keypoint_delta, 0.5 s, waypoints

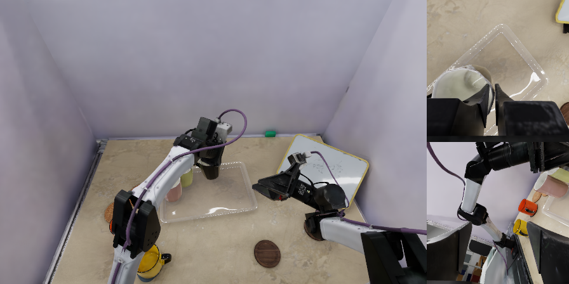R 146 577 378, -89 -20 41, -2 92 40, 88. L 26 682 546, 44 73 52, 83 -12 -54, 7. Camera 837, 1 73 69, 100 -1 0

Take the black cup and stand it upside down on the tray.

R500500500500496498500504502 L467408416532423541549444519
